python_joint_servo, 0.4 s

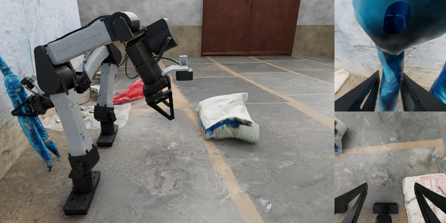R joints -13 78 100 -85 -6 -11, 279 -258 317, 45 0 -89, -1 -100 -1, 98. L joints -111 70 41 8 49 21, -243 -65 244, -93 -30 -23, -29 95 -8, 42. Camera 256 -922 554, 2 94 -35, 100 -3 0
right.servo_j([-0.220, 1.369, 1.742, -1.481, -0.105, -0.196])
right.gripper.move(0.098)
left.servo_j([-1.933, 1.222, 0.720, 0.138, 0.862, 0.367])
left.gripper.move(0.042)

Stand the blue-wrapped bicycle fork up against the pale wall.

left.servo_j([-1.936, 1.233, 0.716, 0.143, 0.820, 0.377])
left.gripper.move(0.086)
